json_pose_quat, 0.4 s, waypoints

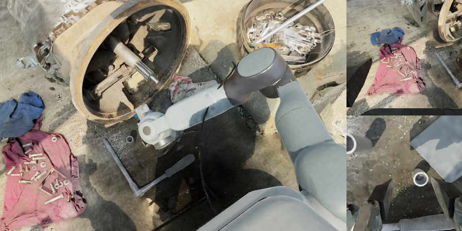R 399 -47 94, 10 -1 -99, -6 -100 0, 51. L 302 446 541, 74 -32 -59, -39 -92 1, 101. Camera 154 35 1343, 22 -15 -96, -56 -83 0
{"right": {"position": [0.399, -0.047, 0.094], "rotation": [0.002, 0.998, -0.031, 0.050], "gripper": 0.051}, "left": {"position": [0.302, 0.446, 0.541], "rotation": [0.095, 0.873, -0.177, 0.445], "gripper": 0.101}}

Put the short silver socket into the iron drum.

{"right": {"position": [0.385, -0.066, 0.070], "rotation": [0.003, 0.998, -0.042, 0.053], "gripper": 0.052}}
